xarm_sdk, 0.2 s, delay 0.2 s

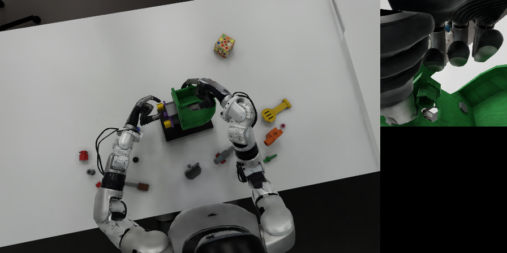R 373 2 216, -7 84 -54, -99 -10 -2, 49, tips -11 -71 135, -12 -133 134, 2 -77 89, 16 -82 84, 33 -86 75. L 393 92 121, 9 -97 -24, 99 11 -7, 33, tips -6 74 134, -8 120 133, 3 80 84, 18 83 80, 32 84 73. Camera 136 38 864, 24 -4 -97, -17 -99 0
right.set_servo_cartesian([373.0, 2.4, 216.4, -178.2, 57.3, -82.7])
right.set_gripper_position(475)
right.move_thumb(-10.9, -71.0, 135.0)
right.move_index(-12.4, -133.2, 133.6)
right.move_middle(2.3, -77.4, 89.0)
right.move_ring(16.2, -81.6, 83.8)
right.move_little(32.9, -86.5, 74.9)
left.set_servo_cartesian([393.0, 91.9, 120.7, -163.8, 75.4, 112.2])
left.set_gripper_position(319)
left.move_thumb(-5.7, 73.9, 134.4)
left.move_index(-7.6, 119.9, 133.1)
left.move_middle(3.4, 79.6, 83.9)
left.move_ring(17.8, 83.0, 80.2)
left.move_little(32.0, 83.8, 73.4)

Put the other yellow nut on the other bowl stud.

right.set_servo_cartesian([372.9, 2.4, 216.6, -178.2, 57.4, -82.8])
right.set_gripper_position(337)
right.move_thumb(-10.9, -70.5, 135.1)
right.move_index(-12.3, -132.5, 133.6)
right.move_ring(16.1, -81.6, 83.7)
left.set_servo_cartesian([390.2, 96.4, 121.5, -135.0, 65.5, 139.2])
left.set_gripper_position(403)
left.move_thumb(-6.1, 72.6, 134.8)
left.move_index(-7.9, 121.6, 133.3)
